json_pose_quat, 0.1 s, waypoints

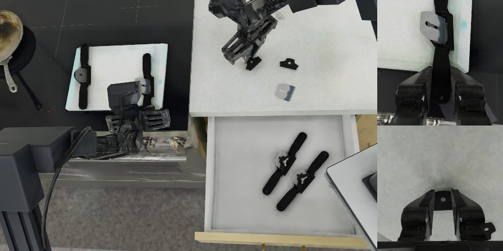R 448 -234 28, 12 4 -99, 27 -96 0, 22. L 446 65 28, 68 -27 -68, -37 -93 0, 24. Camera 2 3 850, 39 -2 -92, -42 -90 -16
{"right": {"position": [0.448, -0.234, 0.028], "rotation": [0.009, -0.989, -0.134, -0.064], "gripper": 0.022}, "left": {"position": [0.446, 0.065, 0.028], "rotation": [0.075, 0.900, -0.175, 0.392], "gripper": 0.024}}

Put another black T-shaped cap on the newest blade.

{"right": {"position": [0.449, -0.238, 0.033], "rotation": [0.005, -0.990, -0.124, -0.065], "gripper": 0.016}, "left": {"rotation": [0.077, 0.901, -0.175, 0.389], "gripper": 0.012}}
